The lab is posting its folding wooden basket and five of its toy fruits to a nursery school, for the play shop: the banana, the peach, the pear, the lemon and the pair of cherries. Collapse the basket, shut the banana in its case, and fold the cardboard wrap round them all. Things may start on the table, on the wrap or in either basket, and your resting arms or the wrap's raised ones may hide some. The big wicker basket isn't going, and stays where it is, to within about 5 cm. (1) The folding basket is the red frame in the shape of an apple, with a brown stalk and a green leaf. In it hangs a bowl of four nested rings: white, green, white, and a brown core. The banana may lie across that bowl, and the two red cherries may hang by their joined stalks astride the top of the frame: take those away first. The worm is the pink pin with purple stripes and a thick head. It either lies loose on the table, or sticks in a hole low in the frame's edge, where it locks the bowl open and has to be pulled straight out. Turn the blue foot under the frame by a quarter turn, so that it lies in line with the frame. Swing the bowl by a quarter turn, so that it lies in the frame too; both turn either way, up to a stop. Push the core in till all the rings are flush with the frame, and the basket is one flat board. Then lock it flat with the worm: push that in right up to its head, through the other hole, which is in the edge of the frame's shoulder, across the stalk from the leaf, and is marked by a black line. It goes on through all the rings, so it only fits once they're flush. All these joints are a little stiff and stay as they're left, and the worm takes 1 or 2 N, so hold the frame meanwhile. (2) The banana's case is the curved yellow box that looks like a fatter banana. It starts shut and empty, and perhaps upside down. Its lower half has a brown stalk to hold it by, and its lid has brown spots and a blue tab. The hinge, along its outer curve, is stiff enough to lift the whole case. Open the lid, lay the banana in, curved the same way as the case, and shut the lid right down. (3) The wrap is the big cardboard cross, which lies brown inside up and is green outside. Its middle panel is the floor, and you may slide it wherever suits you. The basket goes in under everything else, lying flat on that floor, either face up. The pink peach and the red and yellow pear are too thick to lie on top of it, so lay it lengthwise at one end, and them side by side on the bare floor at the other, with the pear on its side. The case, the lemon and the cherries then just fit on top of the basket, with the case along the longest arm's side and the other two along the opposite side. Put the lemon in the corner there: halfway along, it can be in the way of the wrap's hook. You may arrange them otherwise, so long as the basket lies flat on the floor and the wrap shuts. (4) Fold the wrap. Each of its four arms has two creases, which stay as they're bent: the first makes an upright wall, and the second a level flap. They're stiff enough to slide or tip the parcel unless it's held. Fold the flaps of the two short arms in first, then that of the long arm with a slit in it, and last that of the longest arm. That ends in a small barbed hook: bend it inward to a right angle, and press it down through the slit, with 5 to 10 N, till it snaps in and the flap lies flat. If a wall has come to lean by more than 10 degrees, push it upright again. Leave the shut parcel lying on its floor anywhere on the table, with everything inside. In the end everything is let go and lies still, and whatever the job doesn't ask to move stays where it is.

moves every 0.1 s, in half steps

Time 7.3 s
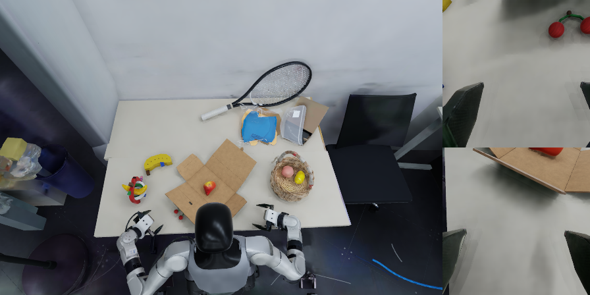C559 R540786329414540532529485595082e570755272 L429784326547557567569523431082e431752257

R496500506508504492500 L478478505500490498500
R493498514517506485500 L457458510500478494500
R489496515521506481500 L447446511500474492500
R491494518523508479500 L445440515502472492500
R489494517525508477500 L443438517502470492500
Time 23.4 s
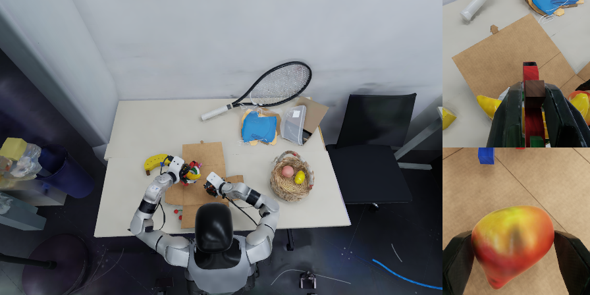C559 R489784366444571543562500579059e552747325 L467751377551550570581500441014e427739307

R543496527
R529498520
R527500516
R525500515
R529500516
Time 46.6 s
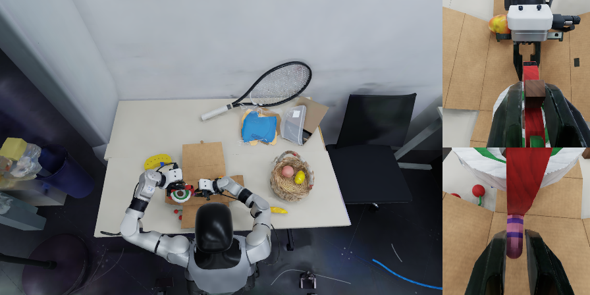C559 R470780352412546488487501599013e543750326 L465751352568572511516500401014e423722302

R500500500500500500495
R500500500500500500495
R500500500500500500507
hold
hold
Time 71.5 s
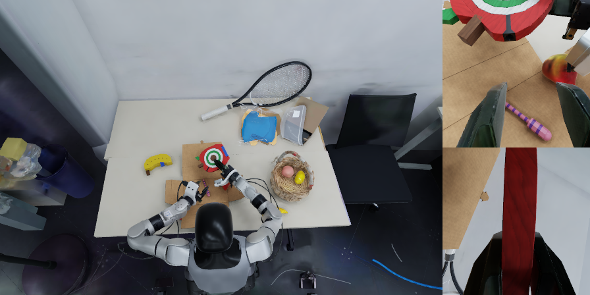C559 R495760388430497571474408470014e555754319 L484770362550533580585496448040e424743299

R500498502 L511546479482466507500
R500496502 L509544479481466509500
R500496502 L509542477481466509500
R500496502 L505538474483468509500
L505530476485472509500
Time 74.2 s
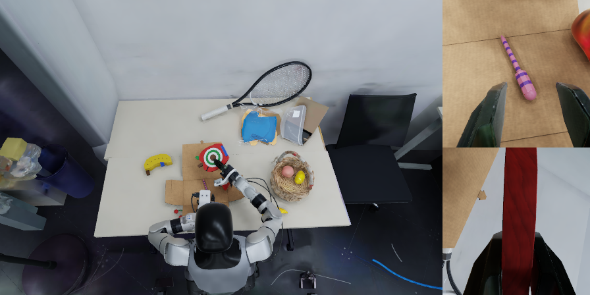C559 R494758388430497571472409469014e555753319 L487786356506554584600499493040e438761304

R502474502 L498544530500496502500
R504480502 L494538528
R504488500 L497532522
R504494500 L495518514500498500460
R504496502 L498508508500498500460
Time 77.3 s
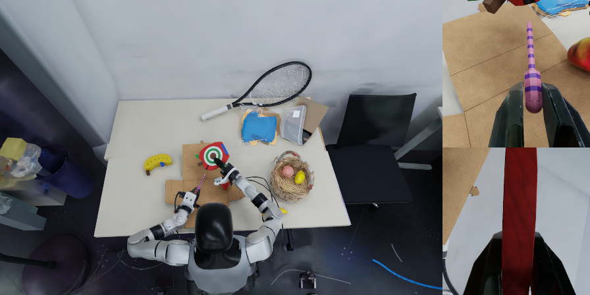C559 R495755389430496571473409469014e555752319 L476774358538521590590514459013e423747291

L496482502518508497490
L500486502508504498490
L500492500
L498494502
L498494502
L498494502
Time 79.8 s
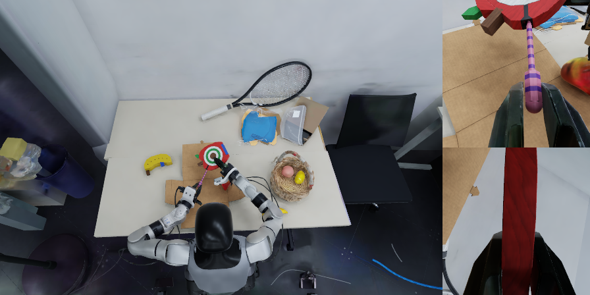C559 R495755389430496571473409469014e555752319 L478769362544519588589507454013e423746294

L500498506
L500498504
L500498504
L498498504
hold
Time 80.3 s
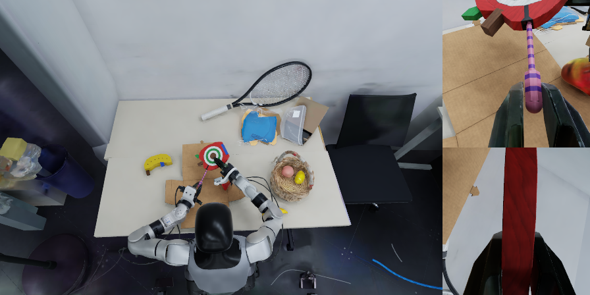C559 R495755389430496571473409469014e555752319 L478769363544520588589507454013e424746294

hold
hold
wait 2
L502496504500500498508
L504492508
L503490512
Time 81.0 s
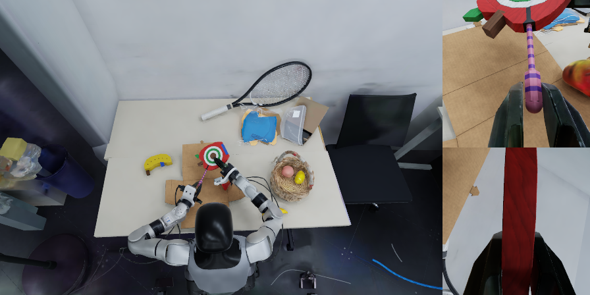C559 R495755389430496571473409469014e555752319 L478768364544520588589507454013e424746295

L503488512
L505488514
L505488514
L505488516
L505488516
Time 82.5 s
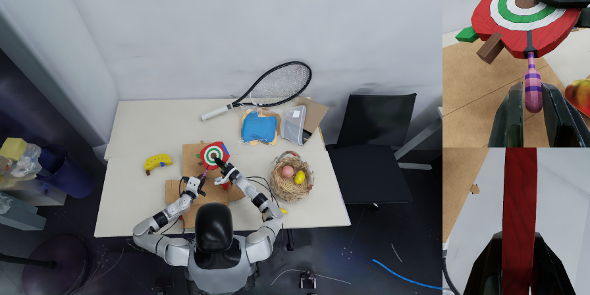C559 R495755389431496572473409469014e556752319 L483765371544521587588506454013e427747302

L505484518
R496500498 L505482518
R496500498 L505482518
L505480518
L505480518
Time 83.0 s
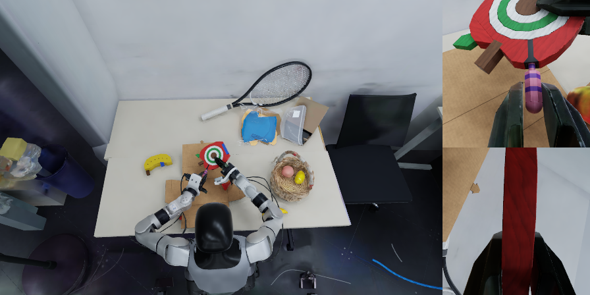C559 R495755389431496572473409469014e556752319 L484764374544522587588506454013e428748304

L505480518
L501482514
L500486508
L500486506
L500486506
L500486506
L500486506
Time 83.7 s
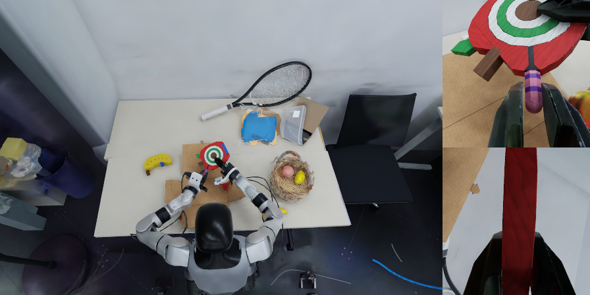C559 R495755389431496572473409469014e556752319 L485763375544521587588506454013e429748305

L500486506
L498488504
L498488504
L500490504
L500492502
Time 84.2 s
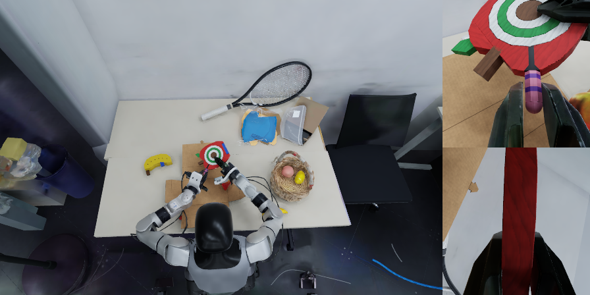C559 R495755389431495572473409468014e555752319 L485763376544521587588506454013e429748306

R498504498 L500494502
R498504498 L498494502
R498504498 L500494502
R498506498 L498498498502500498514
R498506498 L496500496
R502504500 L495504486498502500512
R502504500 L497502480498504500505
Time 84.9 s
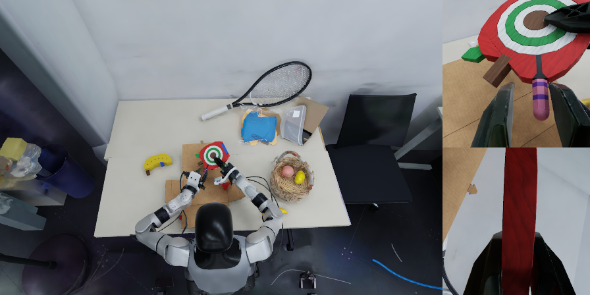C559 R494755389430496571473409469014e555752320 L483759376543516589590507456029e428746305

R502504500 L493492480494514506500
R508496506 L489498483487522513500
R510488509504506502490 L488510493481530521500
R508490506 L492522502479534521500
R506492504 L485534511477534523500
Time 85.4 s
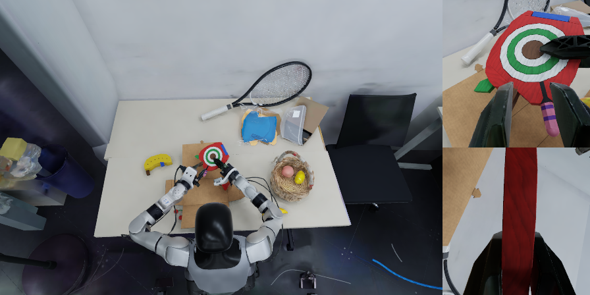C559 R495756388430497571473409469014e555753319 L481752377556521580579514441030e426739305

R504494502 L481538513477534525500
R502496502 L479542513479534525500
L477546511476532527500
L477546511477530525500
L475544511477528525500
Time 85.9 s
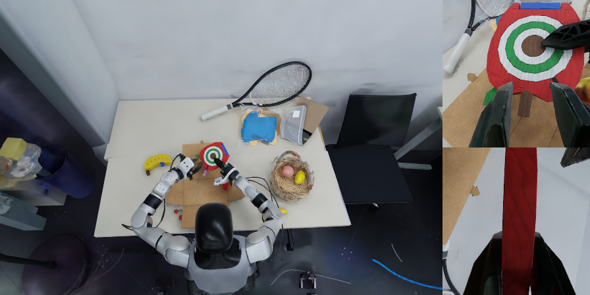C559 R495755389430496572473409469014e555753319 L479751381571534562558521421030e428735310

L479552513477526523500
L481556515479524523500
L489564513483514515500
L495568512485504509500
L496556504486498505470
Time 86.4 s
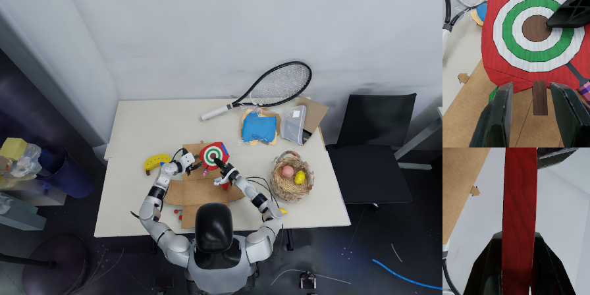C559 R495755389430496572473409469014e555753319 L480757386575543550545523414023e434735317

L492542498486498505470
L490534491488498505485
L493532490488500503500
L497530490488500503500
L494530492488498503500
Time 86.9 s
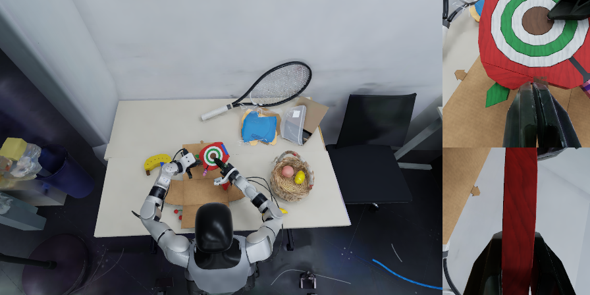C559 R495756389431497572472409470014e555753319 L479759386574545550545522413000e435736318

L494526492488498503500
L496520494492500502500
R500496500 L496516494494500502500
R498494500 L496510498
R498492498504498502531 L498510498
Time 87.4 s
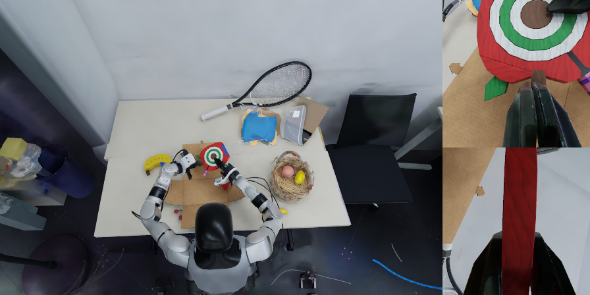C559 R495756389431497572472409469017e555753319 L479761385573548549545519413000e435736318

R498492498504498502531 L498506498
R500500500500500498524
R502508502496502496506 L506484504506502496500
R502506500 L504484504506502496500
R500506500 L502486504
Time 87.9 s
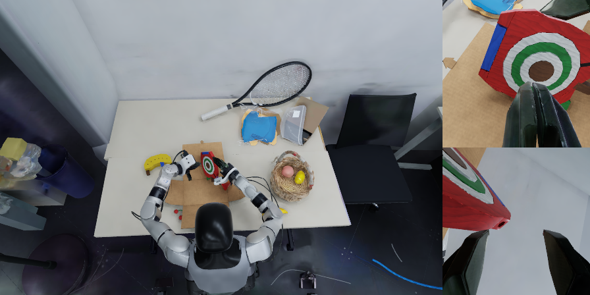C559 R495755389430495572473409468044e556752319 L478763385573548548545518412000e435736318

R500506500 L502492502
R502506500 L502496502
R502506500
R521506479
R543506456
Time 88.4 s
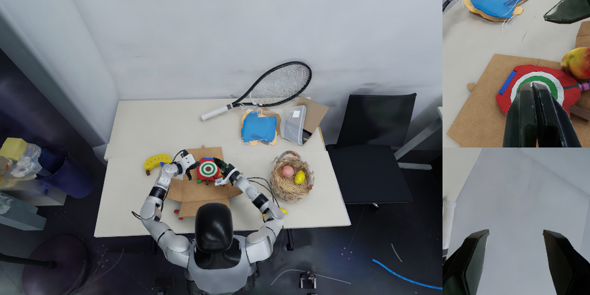C559 R497756387431497572471409469044e557753318 L479762385574548548545519413000e435736317

R549502445
R541494450501498510500 L470494492
R538490460501498520500 L443490485498500502500
R544492464499500524500 L425486480
R529492480499500516500 L453494485
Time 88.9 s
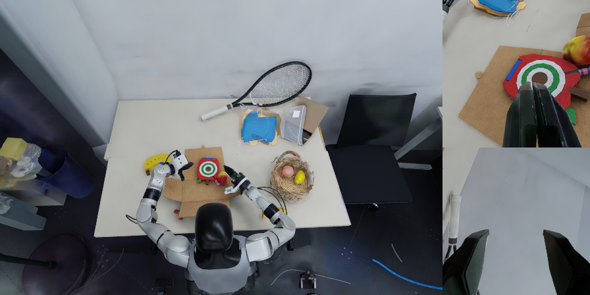C559 R508756378432492573479407470044e567753308 L469760383573548548545519413000e432735315

R529492484497502524500 L470522472492510508500
R535492486494502534500 L476548457485520517500
R533498490494502528500 L478546465487516517500
R533496492494504528500 L478556463485516519500
R539500492490506529500 L479564455483518521500
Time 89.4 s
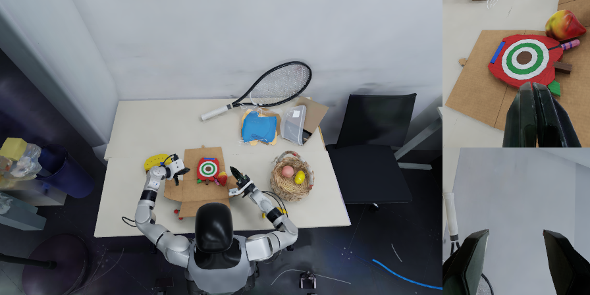C559 R514754376436481574497404472044e569754303 L466766376573558536533516407000e431735314

R537502490490506527500 L478562457483518521500
R537498490490504529500 L477564453483518521500
R541498488488506533500 L475568448481520523500
R537500490488506529500 L479562453483518519500
R541500488488508531500 L477562453483520523500e502518498
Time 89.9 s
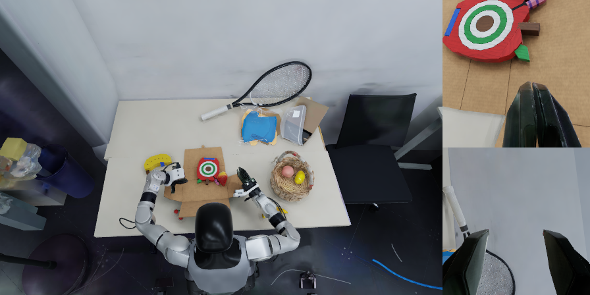C559 R522754374445473579517404479044e570755298 L462778367568571518517509402000e430736313

R545498487488508537500 L477568449479524525500
R535500490488506527500 L480548463485516519500
R535498490488508529507 L487522483493506510500
R541500486486510533507 L491512489496500506500
R551502485482514541508 L492510492
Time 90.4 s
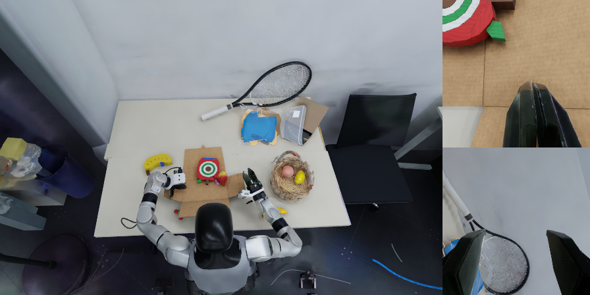C559 R531754372458470586537408486051e571756292 L460784362563577508508503400000e431738313

R551500487481514543500 L492510492
R551498487481514543506 L492510494
R551500487480516541500 L494508494
R549502487480516541506 L496506496
R551504489478518541500 L498504498
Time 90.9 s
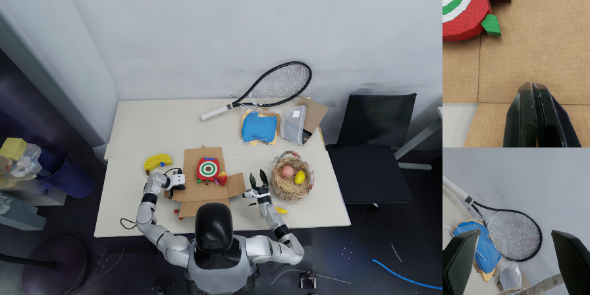C559 R542753370478472594562422491060e572756285 L459785361562578506508502400000e431738313

R551504489478520539505
R549506489478520539500e490510465
R547506489478520537506e488512467
R547506489480522537500
R545508489478522535506
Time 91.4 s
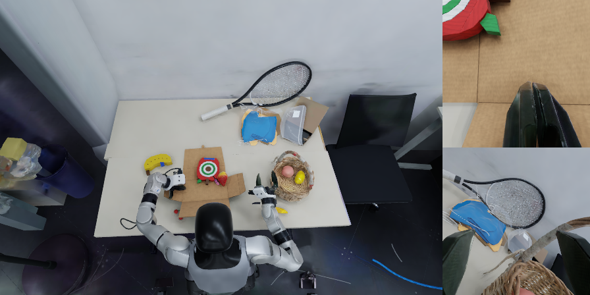C559 R553752368500483599580441489068e570758280 L459785361562578506508502400000e431739313

R545512487478524537500
R543512486478524535505
R543512486478524535500
R541514488478526535500
R541514490480526535500
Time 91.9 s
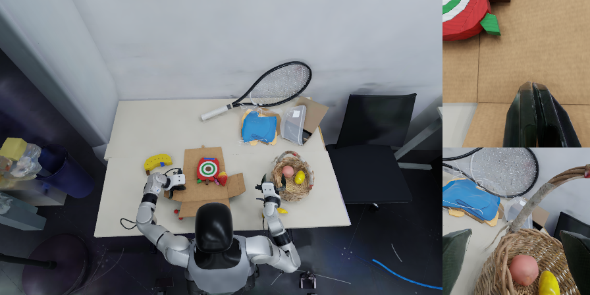C559 R563753367521500598590462480073e568760280 L459785361562578506508502400000e431739313

R539514490480526535500
R539516488478526533500
R537516488478528533500
R535518488478528531500
R521520489483518521500
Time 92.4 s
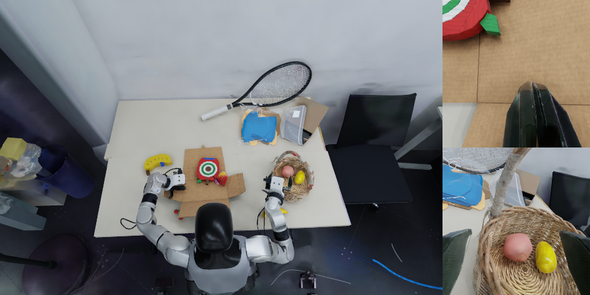C559 R571753366538518591592482465073e565763288 L459785361562578506508502400000e431739313

R519520489485514517500e497500518
R519520491485516517500e497500520
R518518495487516519500
R512518495489512513500
R512520493487510513500
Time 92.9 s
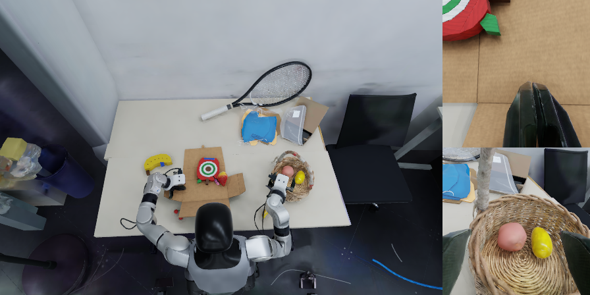C559 R575753366546528584589490455073e563764294 L459785361562578506508502400000e431738313

R512518495487512513500
R514516497487514517500
R512520495487514515500 Le500490504
R506518494489508509500 Le500490504
R500518496492502504500e504498494
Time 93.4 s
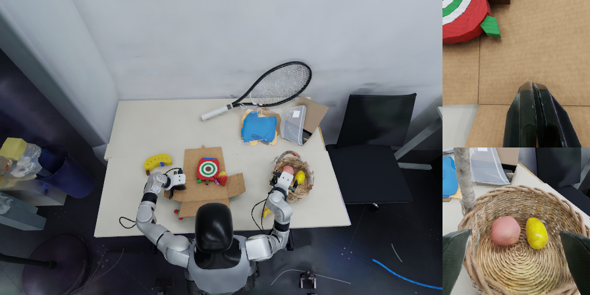C559 R578754365551536578585496447073e561764299 L460785361562579506507502400000e431737313

R496514498e507498490
R494512500
R492514500
R494514500
R496510500
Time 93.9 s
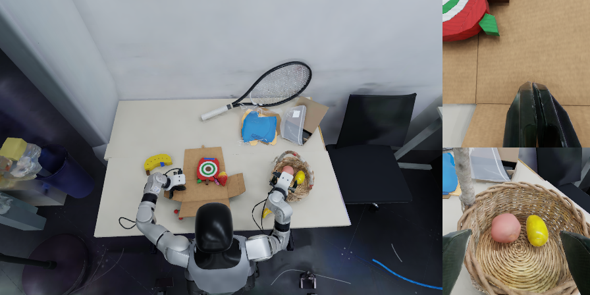C559 R577755365550538578585496447073e562763298 L459785361562578506508501400000e431737313

R498506500
hold
hold
hold
hold
L502488498506488494500
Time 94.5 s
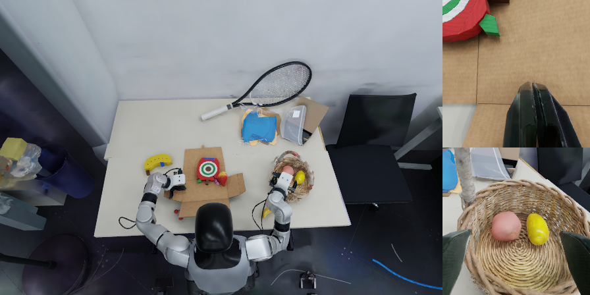C559 R577756365550538578585495448073e562763298 L459785361562578507509502400000e430737312

L504474496511474489500
L515468491513464483514
L531464492513464479505
L534466494511462481500
L536468496509462480500
